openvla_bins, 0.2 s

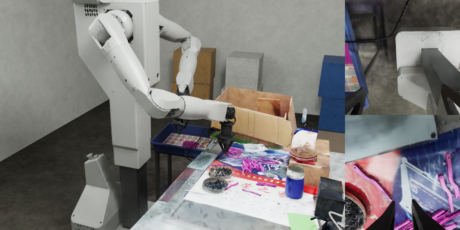R 274 184 1890, 0 94 33, 67 -25 70, 20. L 54 86 2145, -1 94 35, -36 32 -88, 89. Base. Camera 888, 0 -94 -34

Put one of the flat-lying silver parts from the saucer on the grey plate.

123 127 109 129 146 133 59 128 128 128 128 128 128 252 128 128 128
